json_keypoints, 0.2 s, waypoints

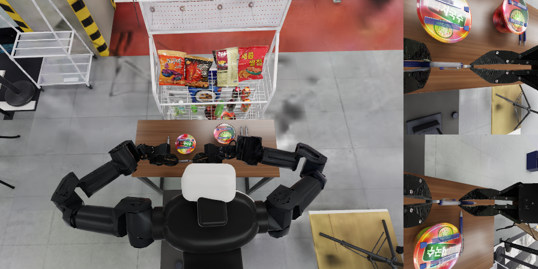R 307 51 114, 2 76 -64, 100 -3 0, 5. L 313 149 101, -2 -60 -80, -100 4 0, 8. Camera -11 23 1354, 35 -1 -94, -6 -100 -1
{"right": {"points": [304.1, -41.1, 191.5, 294.3, 51.0, 114.1, 319.2, 50.3, 114.1]}, "left": {"points": [315.8, 221.4, 196.4, 298.7, 149.5, 100.8, 326.8, 148.5, 100.7]}}

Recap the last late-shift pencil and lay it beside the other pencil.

{"right": {"points": [304.5, -38.2, 189.7, 297.3, 53.6, 112.2, 317.2, 53.0, 112.2]}, "left": {"points": [315.8, 221.7, 196.2, 302.9, 149.6, 100.6, 322.9, 148.9, 100.5]}}
